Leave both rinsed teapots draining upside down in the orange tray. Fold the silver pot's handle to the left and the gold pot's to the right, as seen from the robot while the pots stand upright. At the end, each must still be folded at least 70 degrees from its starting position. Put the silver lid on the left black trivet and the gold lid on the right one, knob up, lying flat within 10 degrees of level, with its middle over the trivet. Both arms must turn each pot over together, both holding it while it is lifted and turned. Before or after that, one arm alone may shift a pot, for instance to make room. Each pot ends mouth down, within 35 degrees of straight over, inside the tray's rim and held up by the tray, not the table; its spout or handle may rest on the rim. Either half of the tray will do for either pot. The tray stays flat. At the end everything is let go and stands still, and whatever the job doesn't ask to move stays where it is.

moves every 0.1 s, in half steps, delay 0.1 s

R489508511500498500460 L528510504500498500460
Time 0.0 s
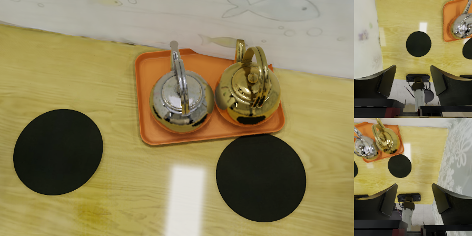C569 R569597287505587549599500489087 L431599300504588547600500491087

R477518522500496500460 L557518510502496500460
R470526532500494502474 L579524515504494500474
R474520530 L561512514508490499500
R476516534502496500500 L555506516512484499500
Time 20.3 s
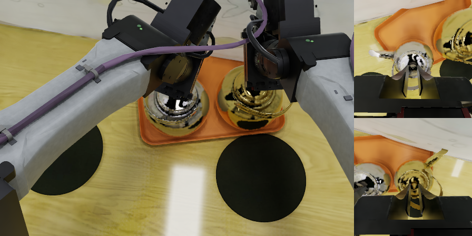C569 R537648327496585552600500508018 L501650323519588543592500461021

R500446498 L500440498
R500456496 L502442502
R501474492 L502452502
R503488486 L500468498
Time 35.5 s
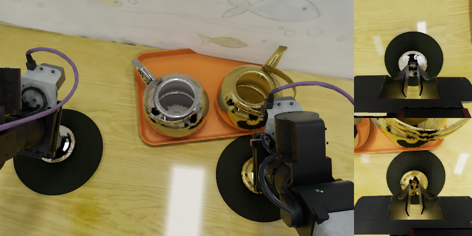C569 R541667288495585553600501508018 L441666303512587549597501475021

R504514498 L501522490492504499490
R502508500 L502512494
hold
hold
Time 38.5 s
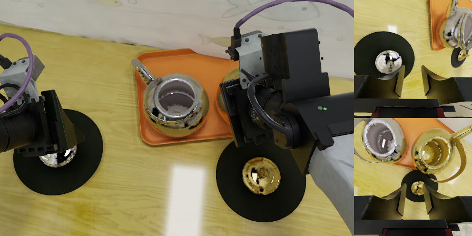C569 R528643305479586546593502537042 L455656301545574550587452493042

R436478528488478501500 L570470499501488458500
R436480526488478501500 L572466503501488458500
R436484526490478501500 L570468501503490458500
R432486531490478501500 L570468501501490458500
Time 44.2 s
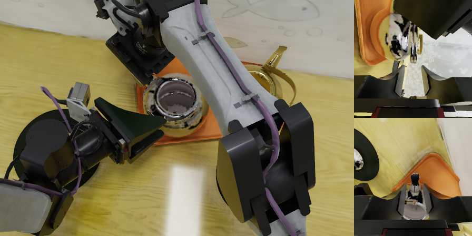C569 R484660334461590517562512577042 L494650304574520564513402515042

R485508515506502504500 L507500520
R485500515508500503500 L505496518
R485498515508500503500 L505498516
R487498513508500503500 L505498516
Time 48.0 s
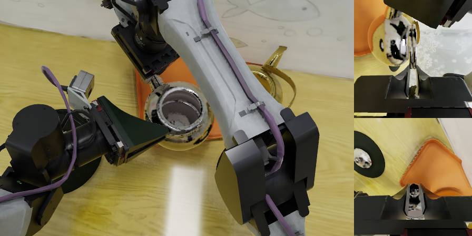C569 R489648328472595517578512561024 L496639297584522550523403503014

R559436430479542487490 L505470423533556512490
R559448422473542488490 L502480420531558512490
R544454435479532491490 L502482438525546508490
R540458437479528493490 L498484442526542504490
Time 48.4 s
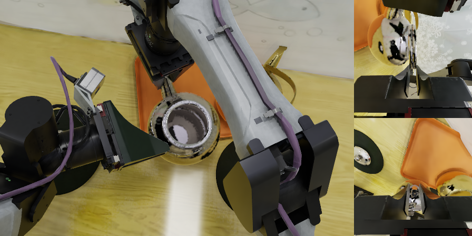C569 R495645322481597512588512545024 L496638289591523534529405487014

R536460439482526495490 L498488446524540504490
R536460439482526495490 L496486446524540502490
R526458448488518497490 L497482456520534501490
R523460450488516499490 L497482460520530499490
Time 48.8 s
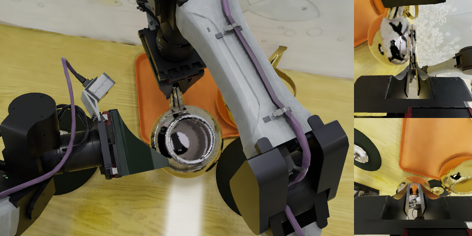C569 R499644317484599505593513534024 L496639284594525524531408477014

R523462452490514499490 L495484462518528497490
R521464452488512499490 L495484462516528497490
R521464452488512501490 L496484464516528497490
R519466455488510501490 L496484466514526497490
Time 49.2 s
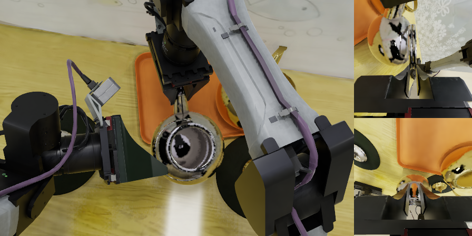C569 R501645314486599502595513528023 L496641282595526519531410470014

R519466453488510501490 L496484466514526495490
R515464455490508503490 L496482468514524495490
R513464457492506503490 L498480472512522495490
R509462463494504504490 L498476476510520493490
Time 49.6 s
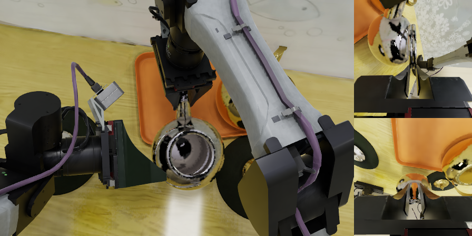C569 R502645312487599499596513523023 L495642280595527515530411466014

R506462468494502504490 L499476480508516493490
R506462470496500504490 L499476482508514493490
R504464470496500504490 L499476482505514492490
R504464470496500504490 L499476482505514492490
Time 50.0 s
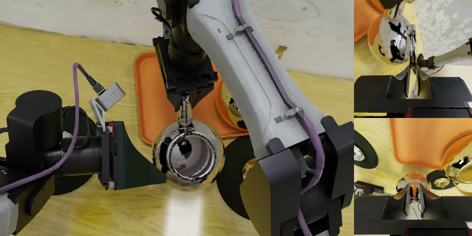C569 R503645311488599498597512522023 L495642279595527513530412464014

R504466474 L499478484503512492490
R503476480 L499484488502508494490
R501490486 L499494492
R497502490 L500502496
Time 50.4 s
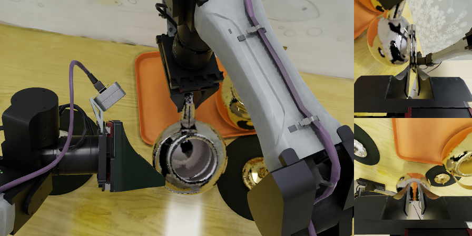C569 R504640309486599499597514521023 L495638277597523508524412460014

R498504494 L500504500
R498504496 L500504502
R498502498 L500504502
L500504502
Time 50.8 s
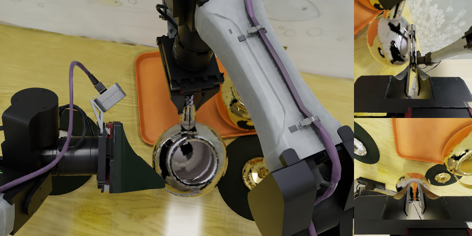C569 R504640308486599498597514522023 L495638277597523508524411461014

L500504504
L500504504
L500504502
L500504504
L500504502
L500504502
L500504502
R498502498498500500514 L500504502
R498502500498500500512 L500504504
R498502498498500500511 L500504504
R502504506
R505504512504500496500
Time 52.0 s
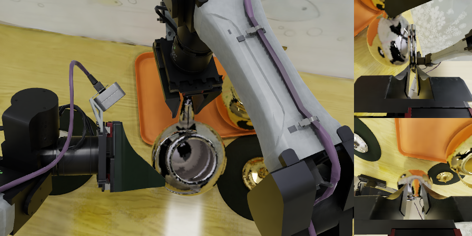C569 R503640307484599495596517522034 L495639278597524509525411462014

R505504512506500496500
R509502507506500496500
R510502501
R512500495
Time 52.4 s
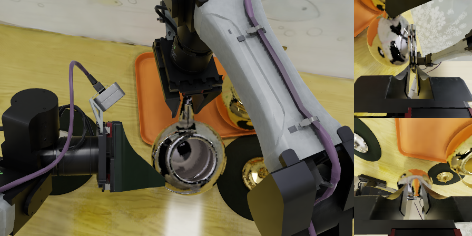C569 R503640307484599495596517522034 L495639278597523510525411462014

R513496491
R514486495508500499500
R510484501510500501500
R507488508510500499500
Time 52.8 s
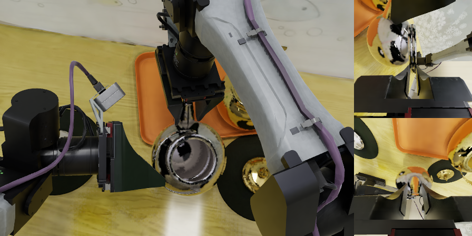C569 R504640304485599492596516522034 L495639278597524510525411462014

R507494510510502499500
R507496512510502499500
R507496512510502499500
R505494514510502499500
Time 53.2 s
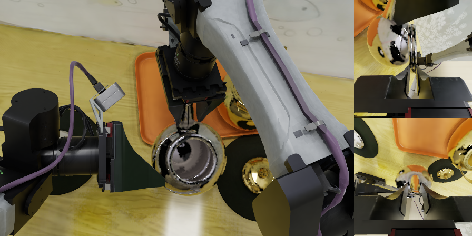C569 R505640303485599492596516522034 L495639278597523509525411462014

R505494514510502499500
R505496512508502499500
R505500508
R504502506
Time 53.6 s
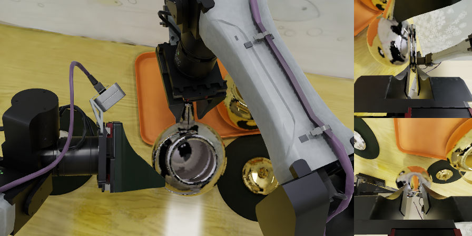C569 R505639304484599496596516522034 L495639277597523509525411462014

R502504502
hold
hold
hold
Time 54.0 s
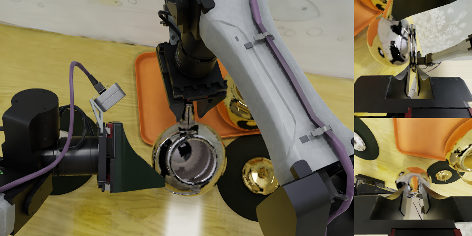C569 R505639305485599497596515522034 L495639277597523509525411461014

hold
R494502502
R490504507
R487506509
R485508513
R487510511
R488516507
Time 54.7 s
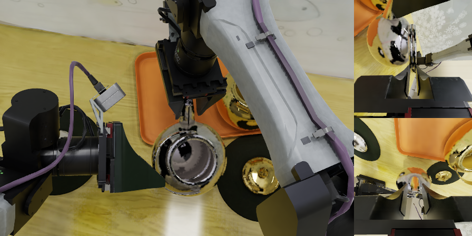C569 R504637306484599500596516522034 L495639277597523509525411461014

R490520503494500496500
R490520503494500496500
R490520503494500496500
R490522503492500499500
R494520498492500497500
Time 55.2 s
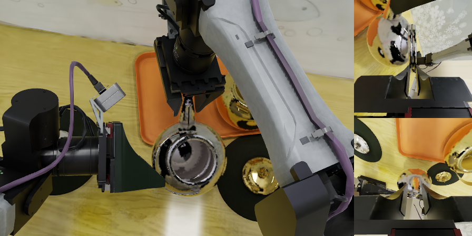C569 R503638307484599500596516522034 L495639277597523509525411461014

R498512494494500498500
R499500492
R499494492
R499496492
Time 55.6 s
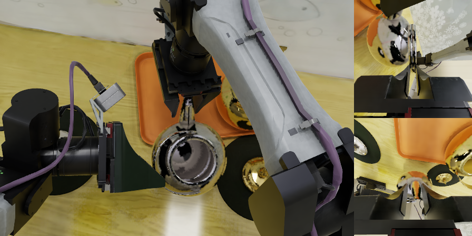C569 R503641307485599498596515522034 L495639277597523509525411461014

R501496492
R502496494
R502496494
R502496494
R502496496
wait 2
